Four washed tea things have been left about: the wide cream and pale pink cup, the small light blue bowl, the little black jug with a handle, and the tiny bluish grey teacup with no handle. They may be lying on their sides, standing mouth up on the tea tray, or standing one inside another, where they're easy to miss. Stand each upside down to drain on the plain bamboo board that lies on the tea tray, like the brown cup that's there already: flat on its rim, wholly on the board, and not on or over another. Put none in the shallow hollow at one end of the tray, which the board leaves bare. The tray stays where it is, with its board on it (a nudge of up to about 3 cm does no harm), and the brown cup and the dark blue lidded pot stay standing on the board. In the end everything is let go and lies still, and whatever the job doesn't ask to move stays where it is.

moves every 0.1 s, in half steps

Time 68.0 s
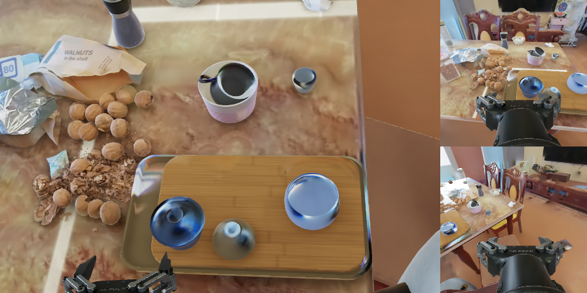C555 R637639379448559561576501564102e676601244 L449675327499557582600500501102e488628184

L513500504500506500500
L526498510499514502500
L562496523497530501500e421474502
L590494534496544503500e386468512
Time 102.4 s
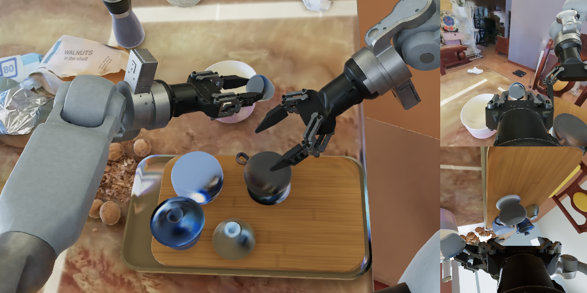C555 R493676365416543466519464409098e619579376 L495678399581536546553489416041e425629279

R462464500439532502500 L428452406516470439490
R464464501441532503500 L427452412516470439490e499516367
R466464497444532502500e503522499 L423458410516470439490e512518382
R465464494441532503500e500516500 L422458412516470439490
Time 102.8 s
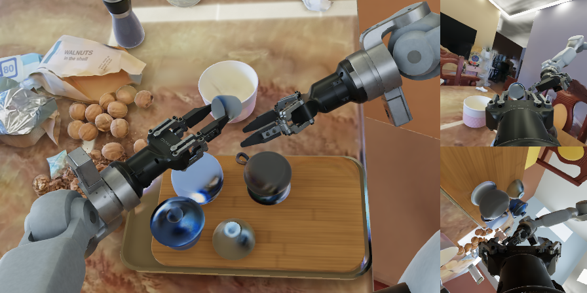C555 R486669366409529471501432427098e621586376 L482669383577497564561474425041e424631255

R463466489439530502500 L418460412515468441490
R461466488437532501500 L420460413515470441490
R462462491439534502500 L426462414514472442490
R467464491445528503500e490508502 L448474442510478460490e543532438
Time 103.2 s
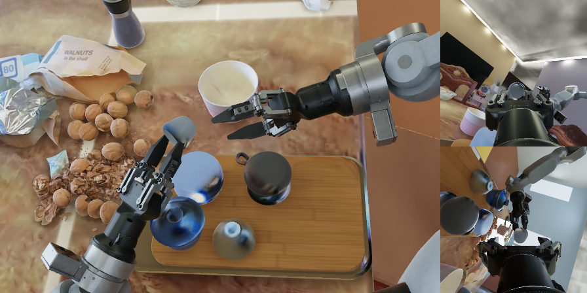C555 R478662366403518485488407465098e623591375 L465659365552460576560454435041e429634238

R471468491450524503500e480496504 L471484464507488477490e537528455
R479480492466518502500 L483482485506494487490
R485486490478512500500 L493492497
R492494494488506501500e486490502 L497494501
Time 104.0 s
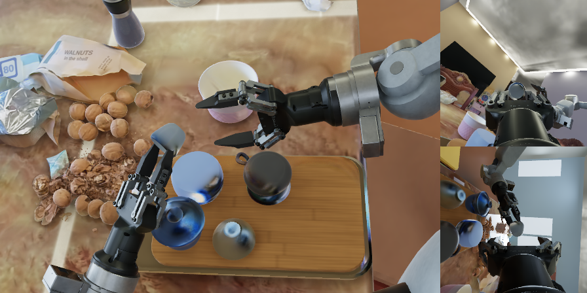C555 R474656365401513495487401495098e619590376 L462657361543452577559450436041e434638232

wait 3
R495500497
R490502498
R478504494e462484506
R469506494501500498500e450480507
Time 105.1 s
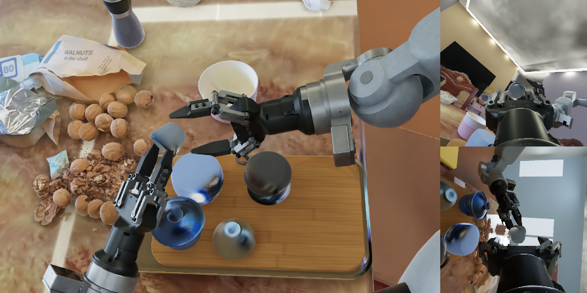C555 R463658363401514495486401495098e607589378 L462657361543452577559450436041e434638232

R479502501e469492501
R487502498
R495502502
hold
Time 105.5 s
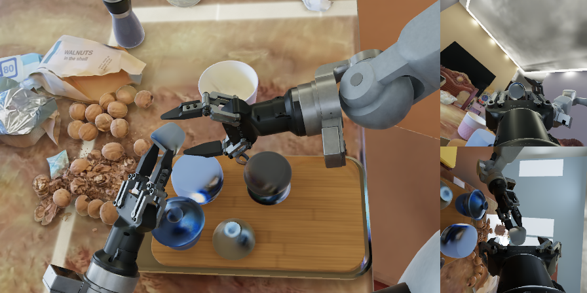C555 R461658363401514495486401494098e604588378 L462657361543452577559450436041e434638232

hold
hold
hold
R500502500500500500460
R500502500500500500460
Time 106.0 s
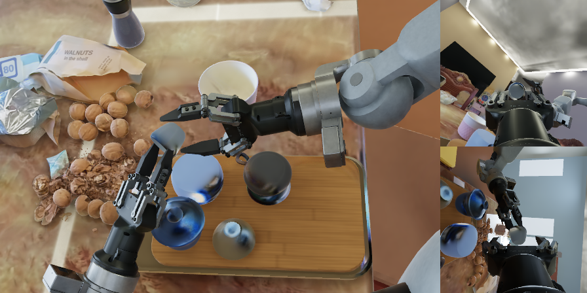C555 R461658363401514495486401494079e603588378 L462657361543452577559450436041e434638232

R500500500500500500460
R500500500500500500460
R501500498500500500460
R501500498500500500460
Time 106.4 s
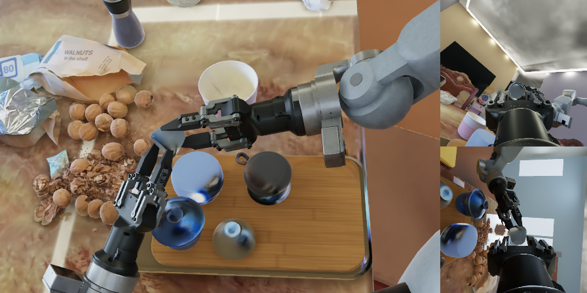C555 R461658363401514495486401494043e603588378 L462657361543452577559450436041e434638232

R500500500500500500460
R500500500500500500460
R500500500500500500460
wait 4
L498500499500500500514
L499502497500500500511
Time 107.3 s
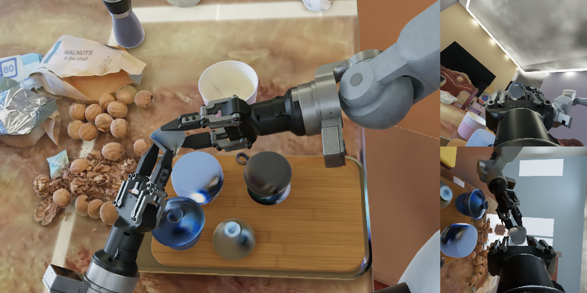C555 R461658363401514495486401494043e603588378 L462657361543452577559450436045e434638232

L489510486500500500510
L482518474
R511502501506498496490 L452522479496488503500
R521506501512496493490e502466501 L432516490496476505500e518502467
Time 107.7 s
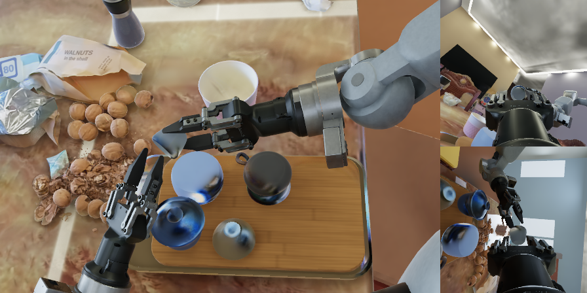C555 R462659363402516494484402491043e604585378 L455659358539453579562451440051e434637232

R551516509530492483490e514436498 L432512532491484514500e505502494
R574526511543488474490 L444512566488494521500
R595530514553488468490 L459520600483516536500
R603530512559486464490 L481544610476534546500
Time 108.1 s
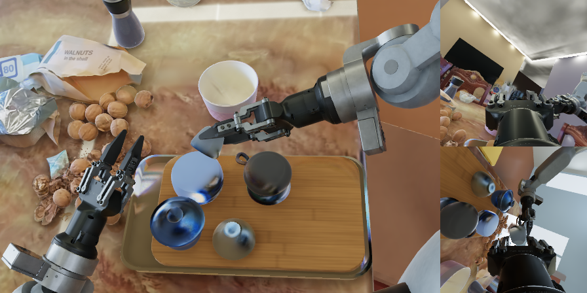C555 R478665365407537495468415458043e606569376 L448663372551469581568457441051e431637240

R608532510560486462490e518400476 L482550618474538550500
R607532509558484461490e513412473 L484554617471538551500
R607532509557486463490 L505556615469530552500
R606530511559484464490 L520554611465520554500
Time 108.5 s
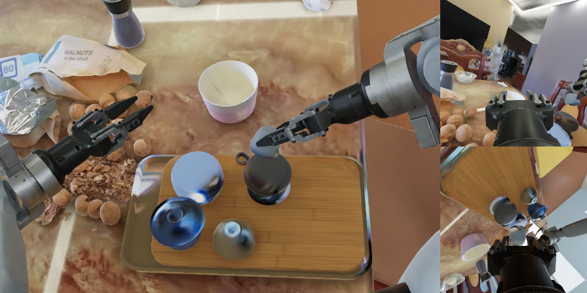C555 R496671368419558506457447427043e607552371 L448672393573504568565468431051e426634267

R609538503558482461490e471440473 L549556606463516560500
R612542507559484460490e464460478 L569552606465514565500e508468604
R588548502545490471490 L580544593467516560500e523476609
R563554494530490479490 L575534584471514552500
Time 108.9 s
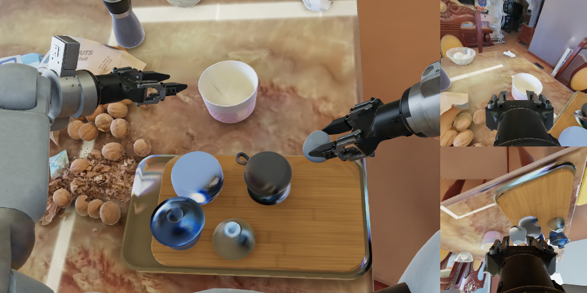C555 R518681370434571526458494409043e598544367 L461685416564558550570481431051e428627291

R536550495515494487490e492542521 L545528559480508537500
R517540497505498494490e531552528 L526520539487504523500
R502520501 L500522513491500514500
R498506504 L500508504
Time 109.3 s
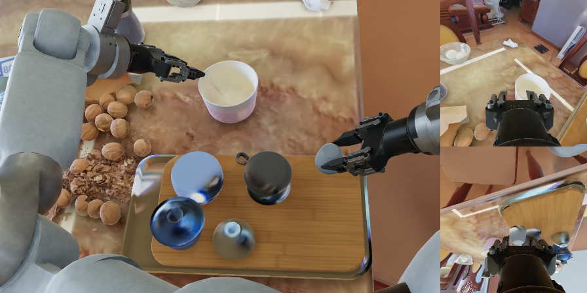C555 R521688369437573528460500408043e598551370 L467688423557570543570486430051e432623303

R496498503 L495508497
L495508496
L495506496
L495506496
L499506497
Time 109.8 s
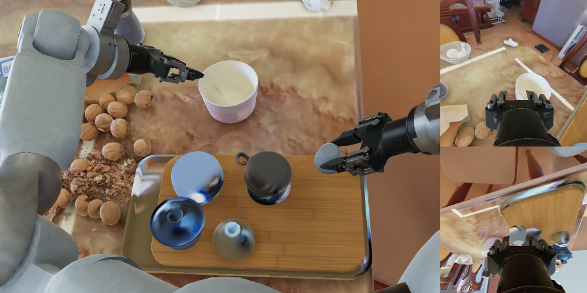C555 R521687369437573528460500408043e598551370 L466688423556571543571486430051e432623303

L500504500
L501504498
hold
hold
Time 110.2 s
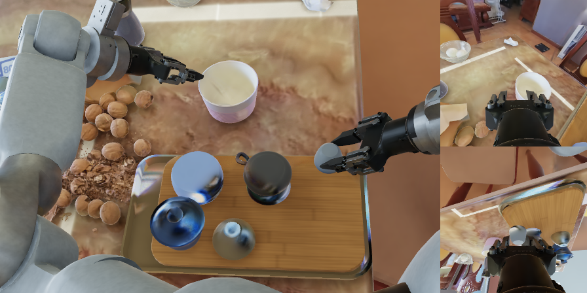C555 R521687369437573528460500408043e598551370 L466689423556571543571486431051e432623303

hold
hold
R500504500 L505504504500500500483
R500508500 L509510509500500500483
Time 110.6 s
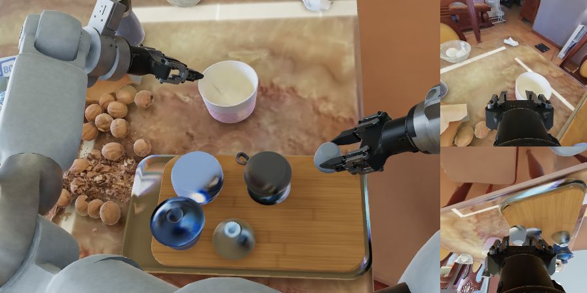C555 R521687370437572528460501409043e598551370 L466689423556571543571486431047e432623303

R501520498497502501490e540542519 L518520518501500498487
R500530496e551558524 L522528524
R501534498 L521532521
R497534496497502501490 L518530518
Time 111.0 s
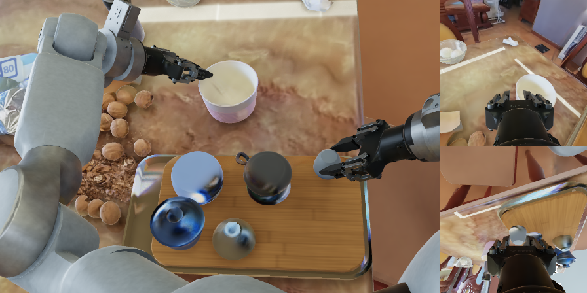C555 R521693370437573528459499409043e605560374 L472694427557570543570486430035e437625308

R499526497e536548513 L513524515
R500518496e546546511 L514520513
R500508500 L509514509
L505510507
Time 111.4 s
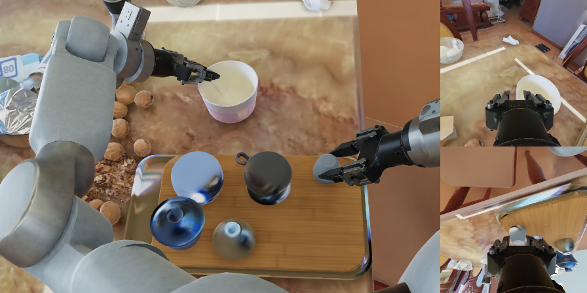C555 R521696369437573528458499409043e609566375 L474698429557570543571486431035e440626310

Re515510501 L501504503
Re515510501
hold
hold
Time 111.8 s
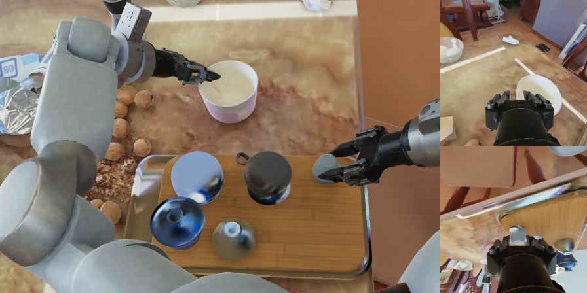C555 R521696369437573528458499409043e611567375 L474699430556570543571486431035e440627310

hold
R501504498 L499500502500500500465
R501508498 L499500502500500500465
R500510500 L499500502500500500476
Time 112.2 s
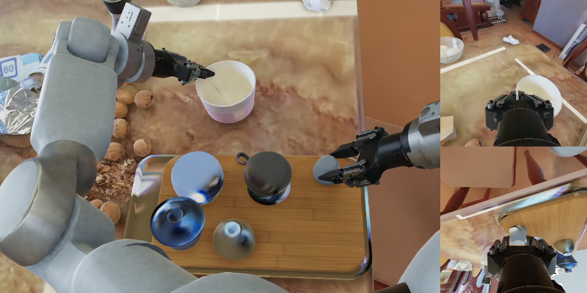C555 R521697369437573528458499409043e611568376 L474699430556570543571486431006e440627310

R500508500e514516502 L500498500500500500494
R500508500e517518501 L500500500500500500494
R500508500 L500500500500500500494
R500500500
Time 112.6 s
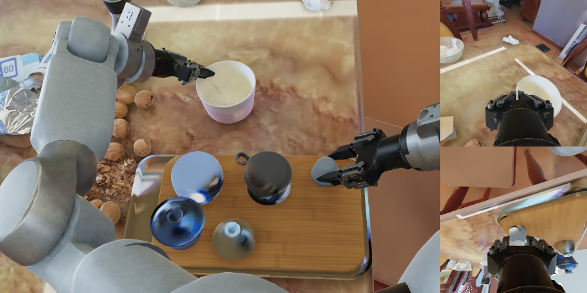C555 R520698369437572528458499409043e612570376 L474699430557570543571486431006e440626310

R500500500
hold
hold
hold
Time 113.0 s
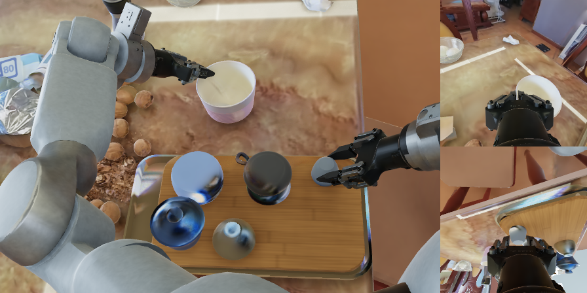C555 R520698369437572528458499409043e612570376 L474699430557570543571486431006e440626310

R500500500500500500540 L500488500
R500500500500500500540 L500476500
R503492499500500500540 L498448495502498496494
R505486498500500500537 L499424493504498491494
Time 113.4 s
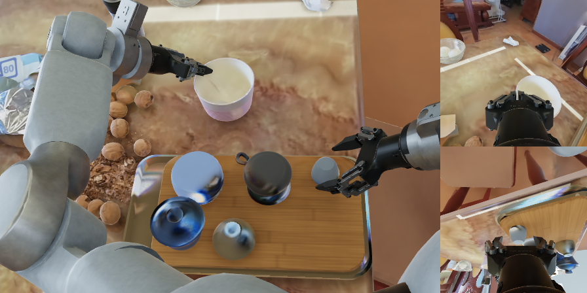C555 R521697369437573528458499409084e614569376 L473693428557570543571485432006e437626306

R509464495499500502523 L496420471510490474494
R510446494499500502513 L493428446514484460494
R495428491489500510500 L480448417516478448494
R478418490478498518500e580460472 L484444413522476440494
